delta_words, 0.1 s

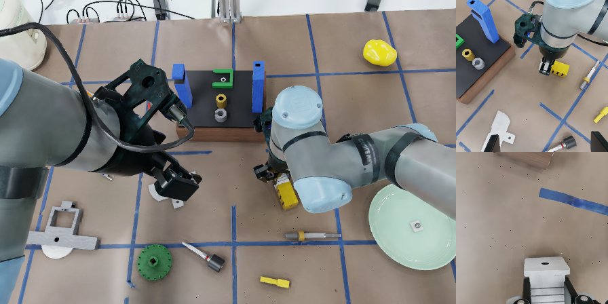R 88 765 287, 0 100 -1, 95 0 32, 33. L -98 464 204, 34 91 23, 63 -4 -77, 89. Camera 802, -5 91 42, 100 5 0

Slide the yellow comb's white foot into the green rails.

R left 11 up 40 near 1 tipnear 1 cw 2 close 13 L right 0 tipaway 0
